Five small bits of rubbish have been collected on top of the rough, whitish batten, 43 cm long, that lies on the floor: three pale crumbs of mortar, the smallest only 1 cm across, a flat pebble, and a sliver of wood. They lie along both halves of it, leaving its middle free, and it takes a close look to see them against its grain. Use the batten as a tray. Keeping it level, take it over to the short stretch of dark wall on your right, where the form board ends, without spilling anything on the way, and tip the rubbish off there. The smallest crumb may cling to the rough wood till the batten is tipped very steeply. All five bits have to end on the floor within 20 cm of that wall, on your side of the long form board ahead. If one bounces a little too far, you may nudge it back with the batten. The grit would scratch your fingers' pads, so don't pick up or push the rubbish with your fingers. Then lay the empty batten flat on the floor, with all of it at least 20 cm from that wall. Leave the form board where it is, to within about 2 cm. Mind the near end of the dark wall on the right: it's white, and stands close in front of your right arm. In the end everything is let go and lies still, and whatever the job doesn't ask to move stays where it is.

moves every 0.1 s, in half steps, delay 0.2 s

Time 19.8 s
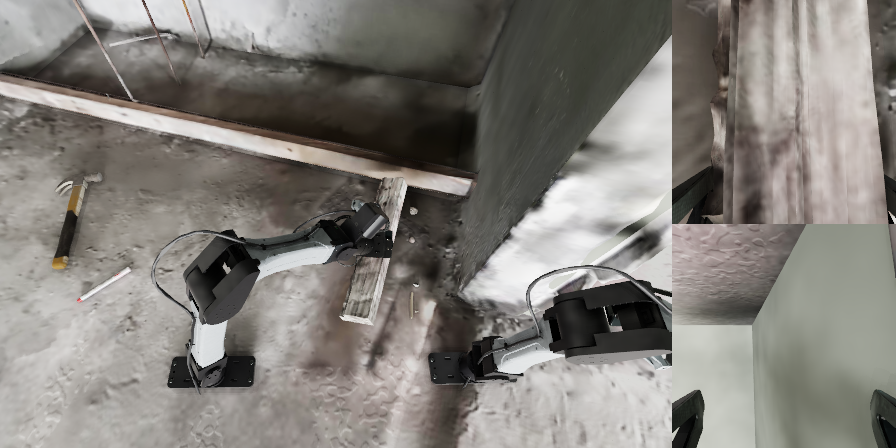C558 R649671317496556583400496498098 L525705362541579545591469474081

L408594501508496549490
L426600496503496540490
L444594492500496530490
L451598488496496526490
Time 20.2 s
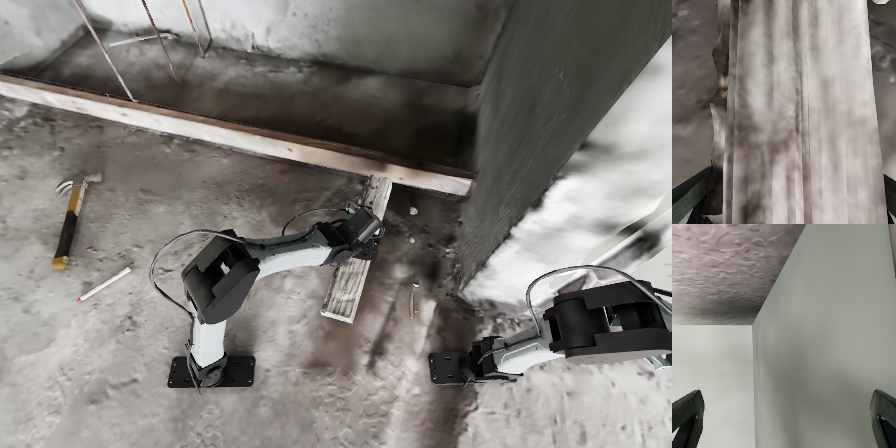C558 R649671317496556583400496498098 L514709366525580554595491471081

L451602482492496527490
L451606480490496527490
L451598480488496527490
L453590480488494525490
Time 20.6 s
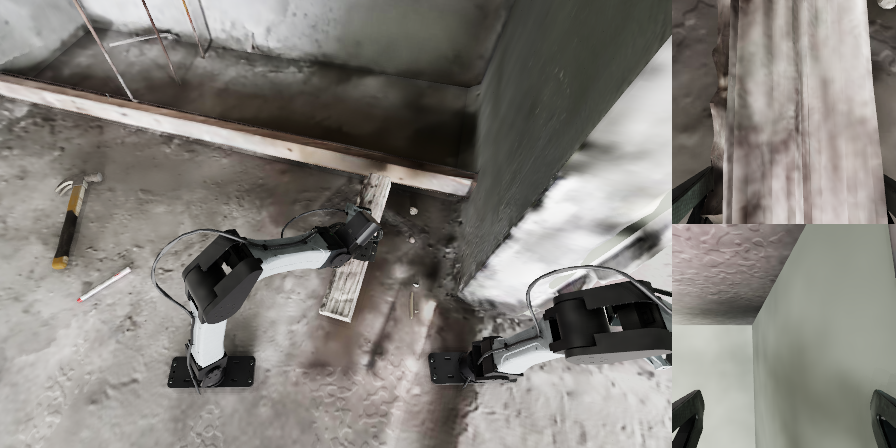C558 R649671317496556583400496498098 L514711367525578557595492470081

L453584480488494525490
L453584480488494525490
L453584480488494525490
L453584480488494523490
L457572481490496521490
